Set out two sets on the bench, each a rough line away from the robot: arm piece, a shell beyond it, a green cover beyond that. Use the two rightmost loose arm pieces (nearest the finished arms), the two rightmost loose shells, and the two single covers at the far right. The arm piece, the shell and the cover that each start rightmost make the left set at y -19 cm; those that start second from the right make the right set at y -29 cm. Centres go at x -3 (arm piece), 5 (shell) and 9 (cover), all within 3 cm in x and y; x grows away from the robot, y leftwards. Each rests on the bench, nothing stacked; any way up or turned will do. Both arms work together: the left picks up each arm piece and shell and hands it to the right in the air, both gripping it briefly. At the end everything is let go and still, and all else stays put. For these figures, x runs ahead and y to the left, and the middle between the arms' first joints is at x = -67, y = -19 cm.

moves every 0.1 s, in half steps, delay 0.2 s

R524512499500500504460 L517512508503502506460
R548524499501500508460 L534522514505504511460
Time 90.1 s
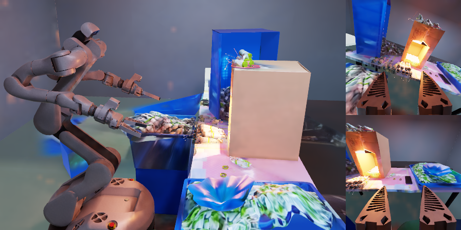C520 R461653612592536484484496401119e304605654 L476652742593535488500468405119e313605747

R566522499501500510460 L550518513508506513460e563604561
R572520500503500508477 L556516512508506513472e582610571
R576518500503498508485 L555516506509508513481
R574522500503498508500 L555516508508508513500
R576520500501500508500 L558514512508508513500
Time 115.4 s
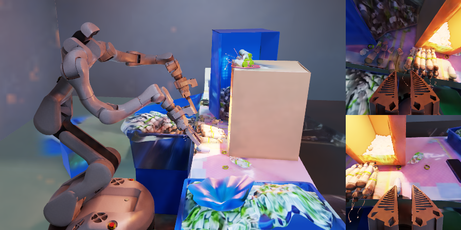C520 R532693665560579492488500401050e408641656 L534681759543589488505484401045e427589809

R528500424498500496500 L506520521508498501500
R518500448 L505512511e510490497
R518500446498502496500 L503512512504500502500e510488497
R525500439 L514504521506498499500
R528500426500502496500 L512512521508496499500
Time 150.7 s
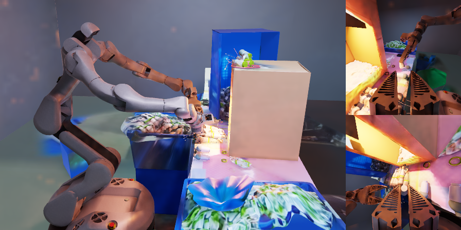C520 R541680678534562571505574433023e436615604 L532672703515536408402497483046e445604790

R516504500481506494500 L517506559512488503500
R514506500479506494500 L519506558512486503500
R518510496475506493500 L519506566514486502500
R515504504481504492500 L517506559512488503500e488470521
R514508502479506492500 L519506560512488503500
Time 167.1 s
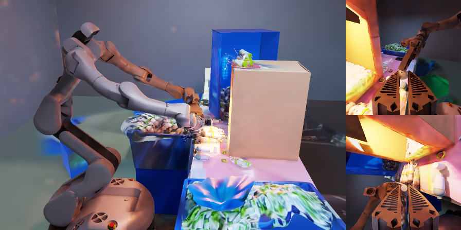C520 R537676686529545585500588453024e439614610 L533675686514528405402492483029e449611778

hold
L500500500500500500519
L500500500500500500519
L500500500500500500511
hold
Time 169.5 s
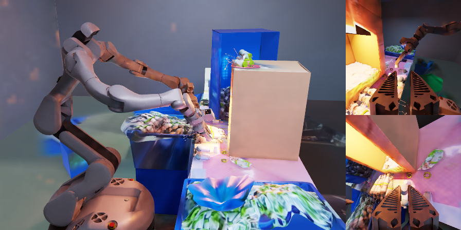C520 R548684662549577542503546411024e432615596 L526663708514527405402492483046e439603796

R522508465462508488500e505516524 L498504502
R522510465462506488500e505516528 L498504500
R517524470465506490500
R519534468465508490500 Le506488501
R512546481477504492500 Le506486501
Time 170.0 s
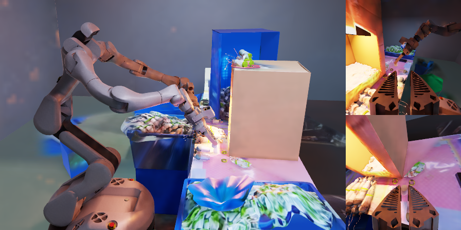C520 R554688651558581511499514401024e433617600 L526663708514527405402492483046e439603796

R505558491488502497500 L508490503
R498560496
R496556502
R496544500
R496534498
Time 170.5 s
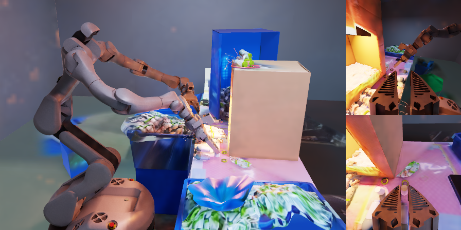C520 R557700647562579497496499400024e433621606 L526663708514527405402492483046e440602796

R498518498
R498510500
R498504500500500500520
R498504500500500500520
R498504500500500500512
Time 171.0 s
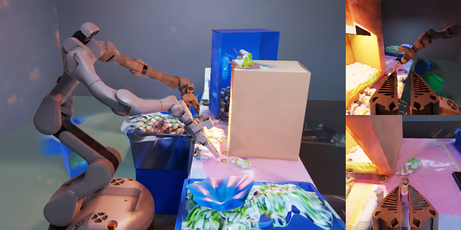C520 R557705647561579497496499400028e432622608 L526663708514528405402492483046e440602796

R498504500
hold
hold
hold
hold
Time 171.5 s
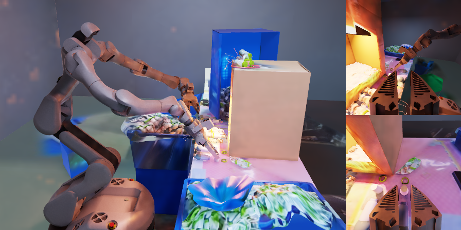C520 R556705647561579497496499400042e432623607 L526663708514527405402492483046e440602796

hold
R498486500
R496472500
R478458504499504492500
R465446512498508486500 Le506488501
R469470511499506492500e466526488 Le506486501
R465476514499506488540e461532492 L506490503
R450470522498508482540
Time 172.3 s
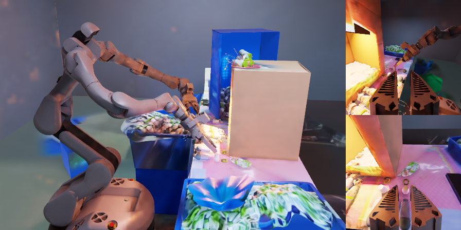C520 R553696649566575495493499400042e427625604 L526664707514527405402491483046e441601796

R451474526500508484540 L496506500
R454472523500506484531 L496506500
R454472523498504486520
R421516533500502496507e389592609
R432538538
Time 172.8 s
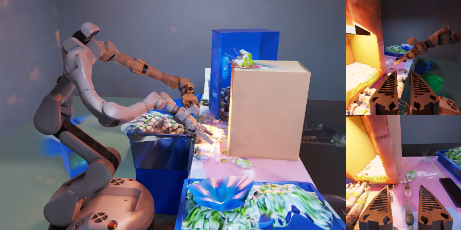C520 R548681652579560490487500401105e416636607 L526663708514528405402492483046e441600796

R465510530502498500500
R481486512499500494500
R479486510499500492500e462518534
R481490510e462518542 Le506488499
R478504521500500500500 Le506488499
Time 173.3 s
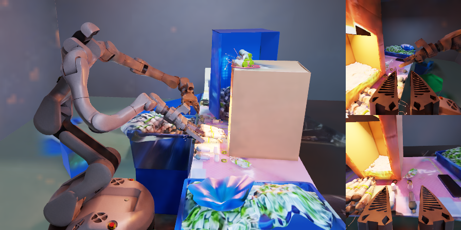C520 R538681657581557489487500401108e401647620 L526663708514527405402492483046e441600796

R487498513 L506490503
R489496507500500498500
R489494507e472510533 L494508499
R489496507500500498500e467510544 L496508498
R484502516502498498500
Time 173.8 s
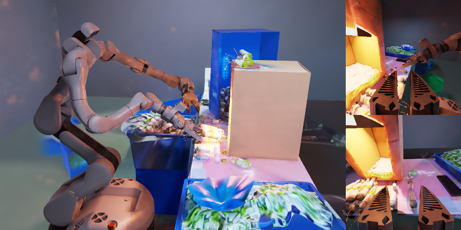C520 R535679659583555489487499401108e395649626 L526663708515527405402492483046e442599796

R491504509
R496502502e488502521
R498502504e492502523
R494506505
hold
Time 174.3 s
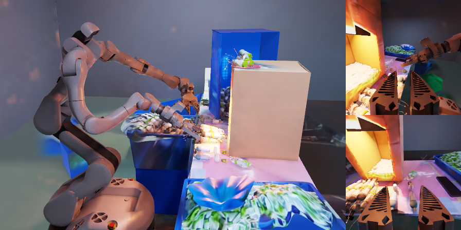C520 R534679660584553489487500401108e390651632 L526663708514527405402492483046e442599796

hold
hold
hold
hold
hold
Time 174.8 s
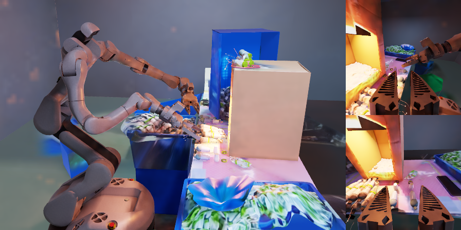C520 R534679661584553489488500401108e389651633 L526663708514528405402492483046e442599796

hold
hold
hold
hold
hold
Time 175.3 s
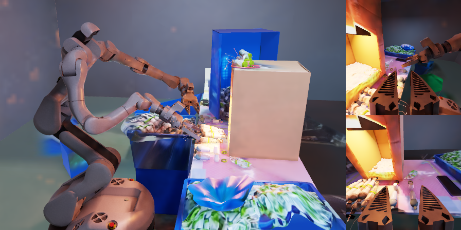C520 R533679661584553489488500401108e389651633 L526663708514527405402492483046e442599796

hold
hold
hold
hold
hold
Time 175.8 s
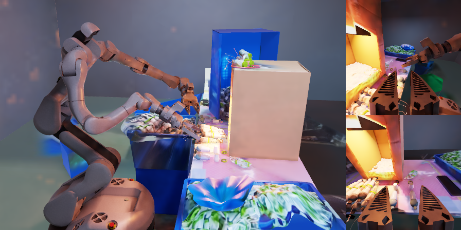C520 R533679661584553489487500401108e389651633 L526663708514527405402492483046e442599796

done
